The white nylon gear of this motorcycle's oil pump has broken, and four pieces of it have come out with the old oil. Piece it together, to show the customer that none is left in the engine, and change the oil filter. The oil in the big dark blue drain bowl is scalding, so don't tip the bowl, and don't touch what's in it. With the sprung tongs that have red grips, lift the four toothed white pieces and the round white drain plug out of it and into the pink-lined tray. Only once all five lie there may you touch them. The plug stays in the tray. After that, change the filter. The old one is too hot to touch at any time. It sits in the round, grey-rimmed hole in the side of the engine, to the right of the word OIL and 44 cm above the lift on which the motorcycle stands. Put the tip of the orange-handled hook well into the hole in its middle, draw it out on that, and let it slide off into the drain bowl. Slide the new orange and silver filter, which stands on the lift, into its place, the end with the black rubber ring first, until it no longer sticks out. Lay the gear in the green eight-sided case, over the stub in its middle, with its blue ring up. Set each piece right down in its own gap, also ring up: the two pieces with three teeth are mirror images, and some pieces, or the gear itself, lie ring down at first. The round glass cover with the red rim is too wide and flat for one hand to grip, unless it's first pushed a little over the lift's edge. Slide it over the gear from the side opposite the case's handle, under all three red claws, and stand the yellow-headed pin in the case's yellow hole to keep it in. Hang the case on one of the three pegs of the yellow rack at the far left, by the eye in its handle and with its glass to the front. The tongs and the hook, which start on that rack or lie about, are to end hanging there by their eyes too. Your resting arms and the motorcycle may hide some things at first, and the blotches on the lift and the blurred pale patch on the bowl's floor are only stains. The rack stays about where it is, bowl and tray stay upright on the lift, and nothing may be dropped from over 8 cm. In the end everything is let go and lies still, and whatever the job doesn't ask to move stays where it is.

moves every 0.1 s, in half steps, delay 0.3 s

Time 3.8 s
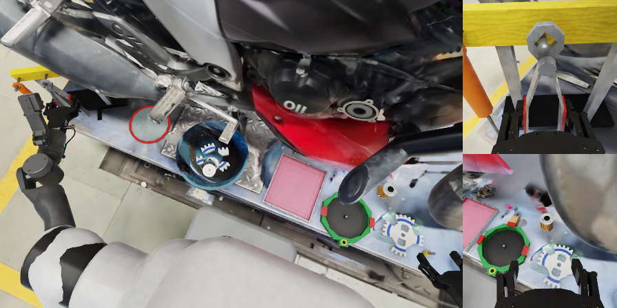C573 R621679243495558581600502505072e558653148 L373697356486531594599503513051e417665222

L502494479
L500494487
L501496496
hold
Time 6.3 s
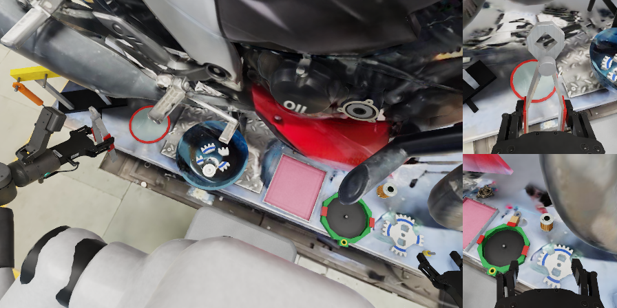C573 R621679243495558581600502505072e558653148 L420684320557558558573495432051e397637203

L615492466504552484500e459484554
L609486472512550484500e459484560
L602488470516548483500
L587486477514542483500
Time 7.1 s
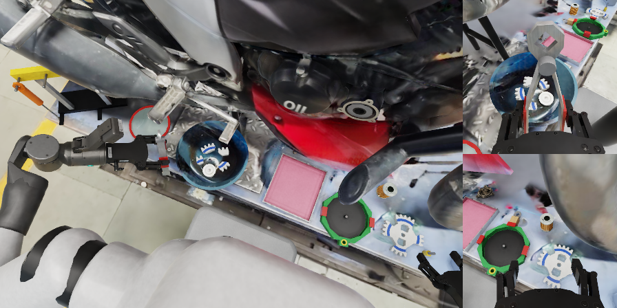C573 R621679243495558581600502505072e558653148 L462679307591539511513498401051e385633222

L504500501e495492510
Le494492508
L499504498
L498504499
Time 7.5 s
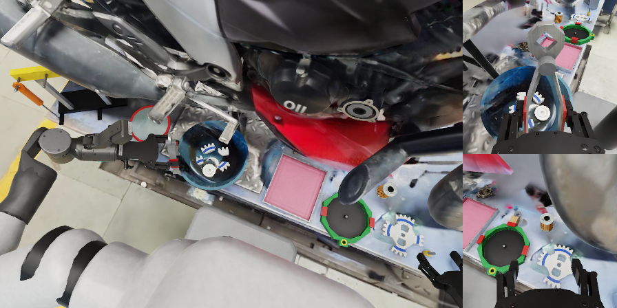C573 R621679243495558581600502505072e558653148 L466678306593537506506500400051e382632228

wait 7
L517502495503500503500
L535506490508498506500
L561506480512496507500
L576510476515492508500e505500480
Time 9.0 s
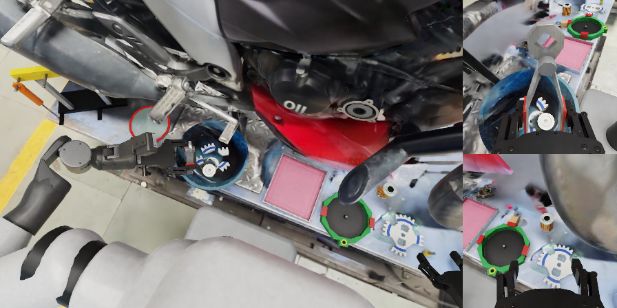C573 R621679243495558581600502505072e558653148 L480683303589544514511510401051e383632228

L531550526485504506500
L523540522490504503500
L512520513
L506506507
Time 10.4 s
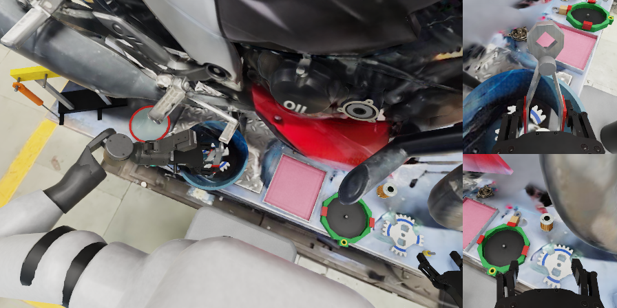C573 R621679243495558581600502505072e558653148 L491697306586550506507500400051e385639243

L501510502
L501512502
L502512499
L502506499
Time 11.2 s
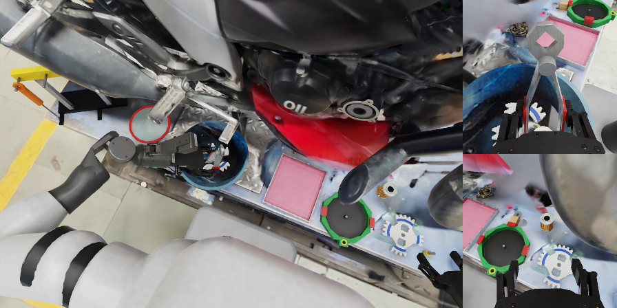C573 R621679243495558581600502505072e558653148 L491701306586550506507500400051e386641243

L500500500500500500483
L500500500500500500483
L500500500500500500487
L500500500500500500490
L500500500500500500490
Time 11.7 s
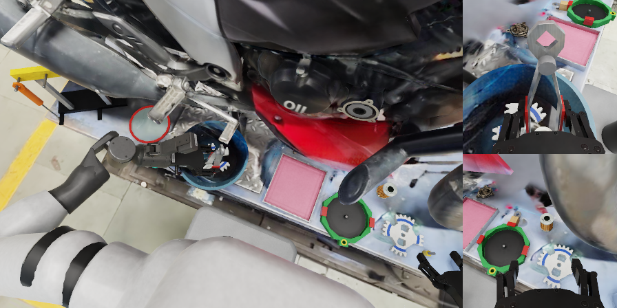C573 R621679243495558581600502505072e558653148 L491701306586550506507500400045e386641243

L500500500500500500490
L500488500
L500474500
L500468500
L499472498
L499486498
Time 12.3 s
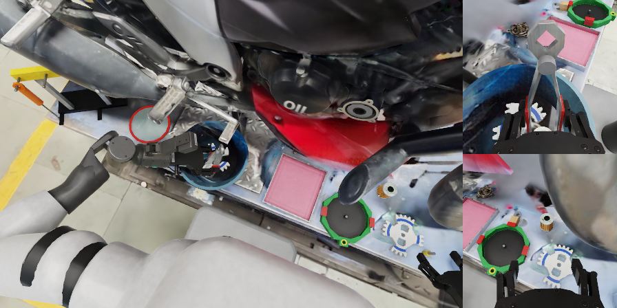C573 R621679243495558581600502505072e558653148 L491699307586550506507500400045e385640243

L501494498
hold
hold
L513482494501502502490
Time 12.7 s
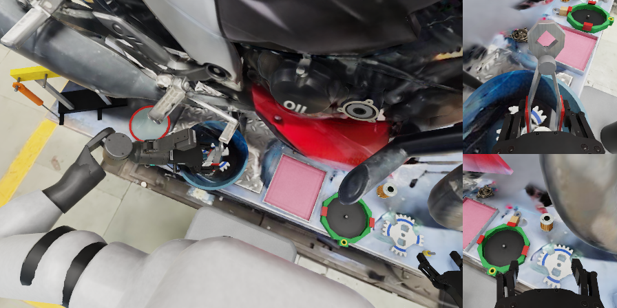C573 R621679243495558581600502505072e558653148 L491696307586550506507500400045e384639243

L526468490
L550444487504506499490
L566434485508506498490
L579430485514508490490
L583434486518510482490
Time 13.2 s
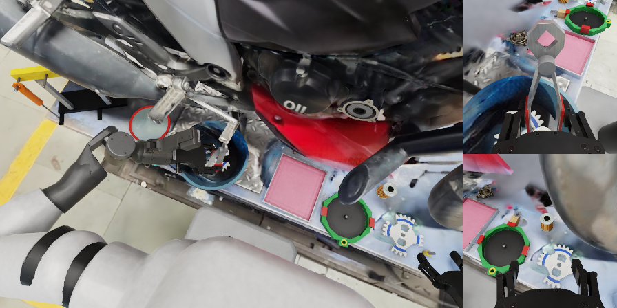C573 R621679243495558581600502505072e558653148 L496691305586551505506500400045e385639245

L589448484519508478490
L594458481518508476490
L589490470506504479490
L584518467497500484490
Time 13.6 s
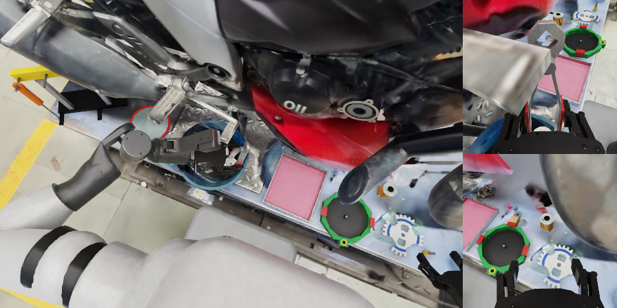C573 R621679243495558581600502505072e558653148 L512678303590542506501511401045e389645248

L570546461489498491490
L561556459484496496490
L555564459483494499490
L555564459482494497490
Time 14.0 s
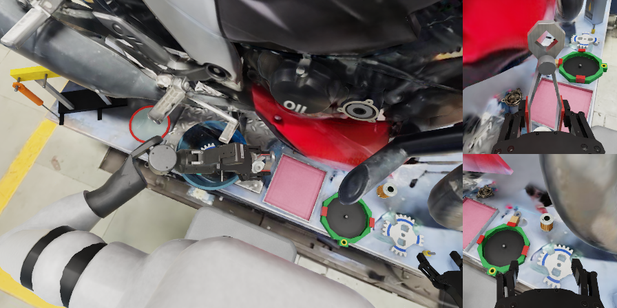C573 R621679243495558581600502505072e558653148 L528681296595532506502512401045e398655247

L542560467487496498490
L529556477491498498490
L514542490
L505534496
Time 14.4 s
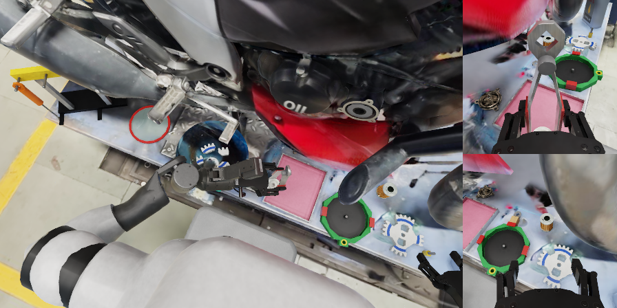C573 R621679243495558581600502505072e558653148 L537692290595532506506502400045e406662243

L502518501
L500506500
hold
hold
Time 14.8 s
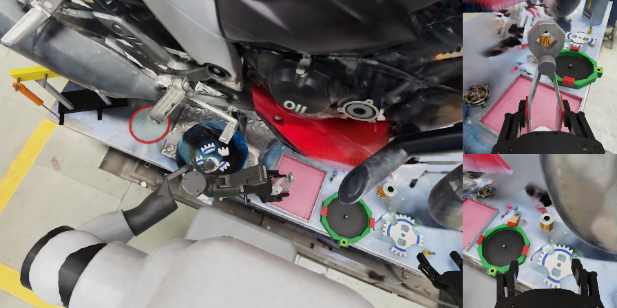C573 R621679243495558581600502505072e558653148 L540700288595531506506500400045e409664242

L500504500
L500508500
L500514500
L499516498
L499514498
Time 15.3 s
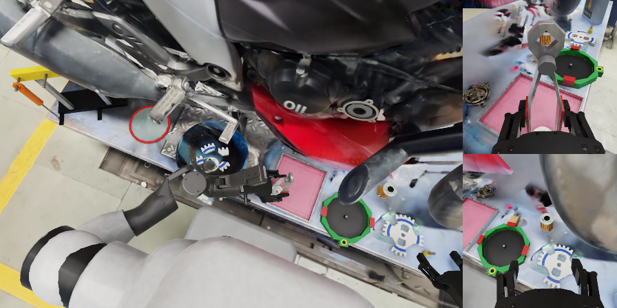C573 R621679243495558581600502505072e558653148 L540701288595531506506500400045e410664242

L498516499
L498520499
L498518499
L498516499
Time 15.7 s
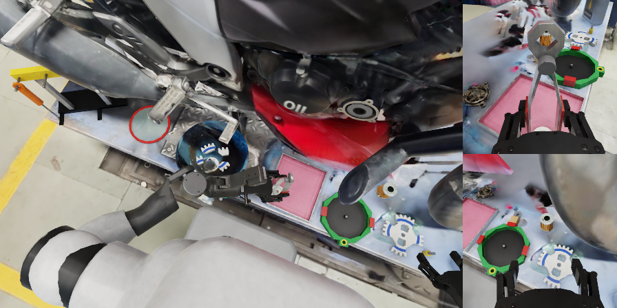C573 R621679243495558581600502505072e558653148 L540701288595530506506500400045e410665242

L496514499
L496512499
L496512499
L496512499
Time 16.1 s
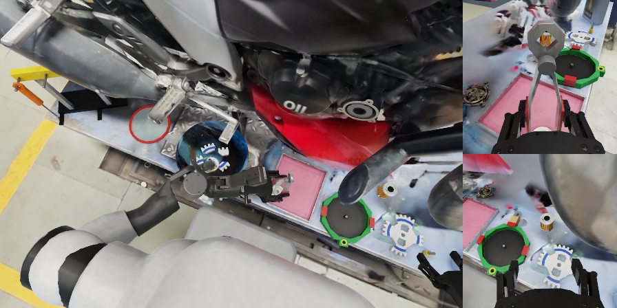C573 R621679243495558581600502505072e558653148 L540702288595530506506500400045e411665242

L496512499
L496512499
L496512499499500504514
L496512499
L499504498
L499502498500500500491
L499500498499500498490
L500500500500500500493
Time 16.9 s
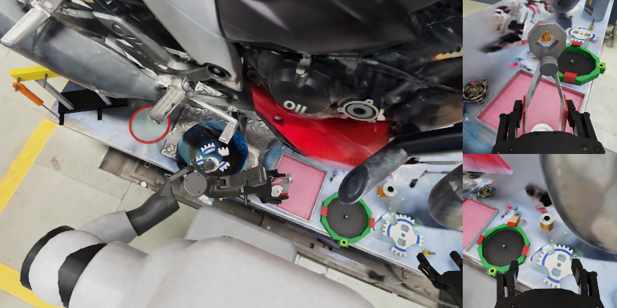C573 R621679243495558581600502505072e558653148 L540704288595532506506500400057e410665242

hold
hold
hold
L500500500500500500507
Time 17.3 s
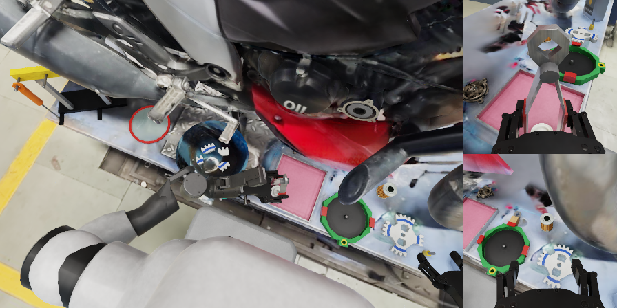C573 R621679243495558581600502505072e558653148 L540704288595531506506500400051e410665241

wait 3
L502482499499498498500
L502464499
L494446502501500496500
L485440504502500493500
L450440508504496493500
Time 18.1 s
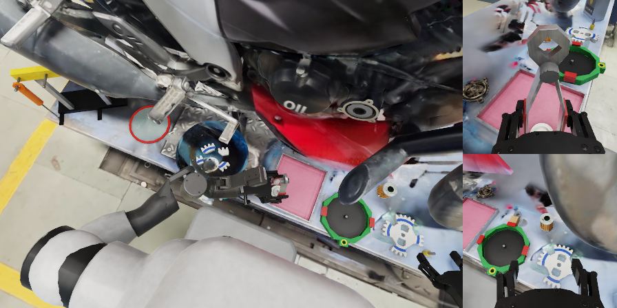C573 R621679243495558581600502505072e558653148 L540702288595532506507499400051e410664241

L422440510502494493500
L406444513503492495500
L404446514503492495500
L401458518501490498500
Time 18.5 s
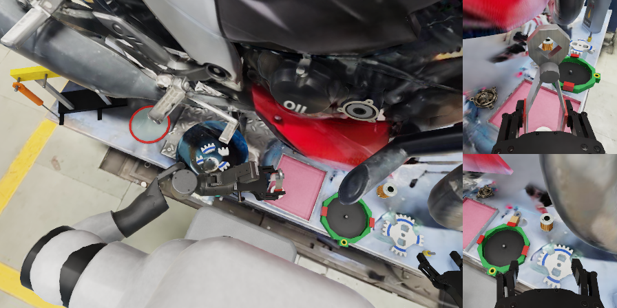C573 R621679243495558581600502505072e558653148 L531690290596527509509500400051e402658238

L398468523502488499500
L396484530500486500500
L396494537500484500500
L400510542499482502500e488460453
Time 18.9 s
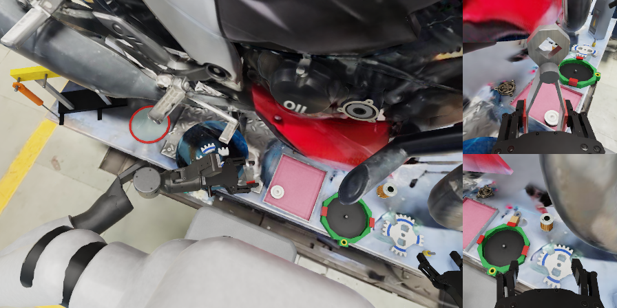C573 R621679243495558581600502505072e558653148 L511681294596524517517501401051e389644232

L403518545499482502500e496474459
L417530549498484501500
L429542548498486501500
L443550548499488498500
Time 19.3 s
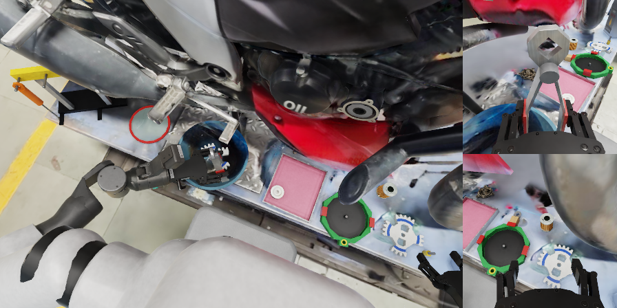C573 R621679243495558581600502505072e558653148 L492681302593524527528500404051e385635226

L453552547501488498500
L467548537499490498500
L477540528499494498500
L490518515
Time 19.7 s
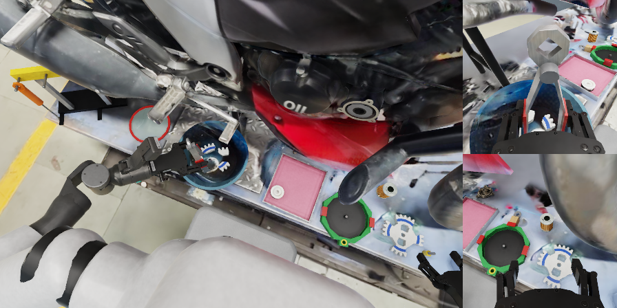C573 R621679243495558581600502505072e558653148 L479691311591524535536500407051e386637225

L498504507
L502496499
hold
hold
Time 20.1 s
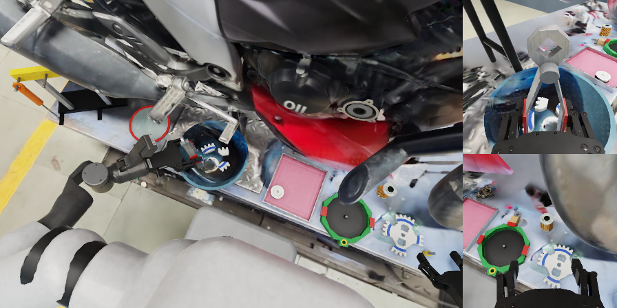C573 R621679243495558581600502505072e558653148 L476696314590524537538499408051e387640227

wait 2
L502504501
L503510503
L501518502
L501520502
L500520500
L501516502
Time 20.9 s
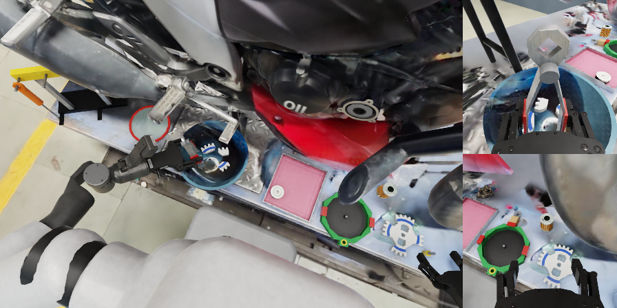C573 R621679243495558581600502505072e558653148 L477697315590524537538499408051e388641227

L501510502500500500490
L501504502
L500502500500500500477
L500500500500500500481
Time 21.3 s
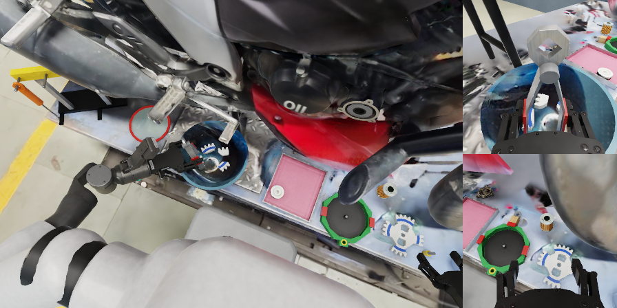C573 R621679243495558581600502505072e558653148 L477700315590524537538499408050e389643228

L500500500500500500486
L500500500500500500488
L500500500500500500488
L500500500500500500488
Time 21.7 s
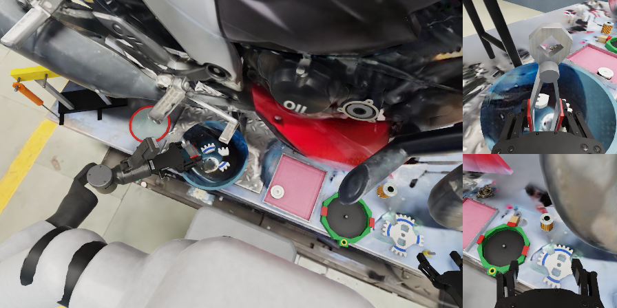C573 R621679243495558581600502505072e558653148 L477701315590524537538499408038e389643228

L500488500
L498476501
L498470501
L500474500
L500484500
L501494502
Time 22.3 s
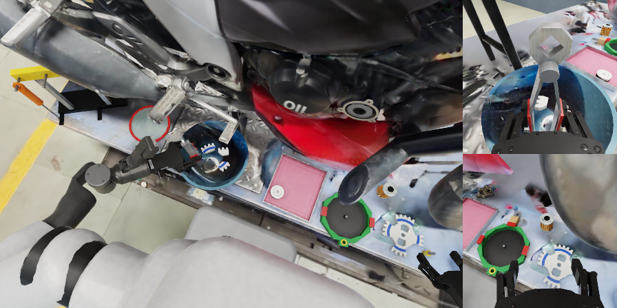C573 R621679243495558581600502505072e558653148 L477697315590524537538499408038e388641227

hold
hold
hold
L510486493
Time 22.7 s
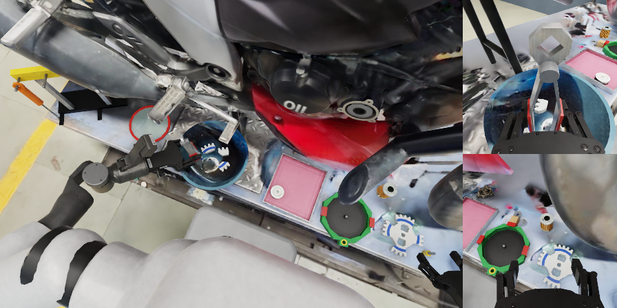C573 R621679243495558581600502505072e558653148 L477695315590524537538499408038e387640226

L522474481
L541454463501498498490
L555444453
L570442448502500493490
L575444451504502491490
L584456453503504489490
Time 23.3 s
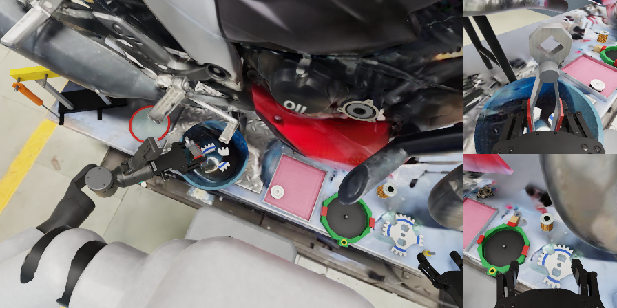C573 R621679243495558581600502505072e558653148 L484688309589523538540499408038e387638222

L591464455503506489490
L596478466503506489490
L598488473502504491490
L597508488e557568502
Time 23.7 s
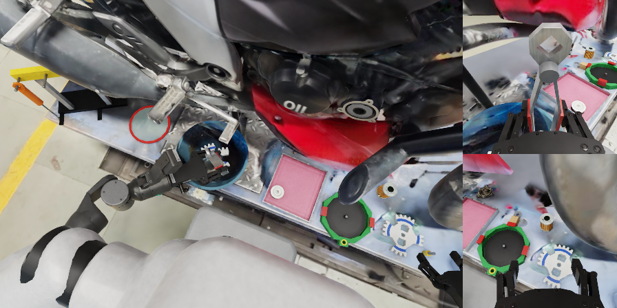C573 R621679243495558581600502505072e558653148 L500680300591517537538499407038e391641218

L593520498498498501490e566570504
L588532510497494505490
L587534512497494505490
L585538513497496505490
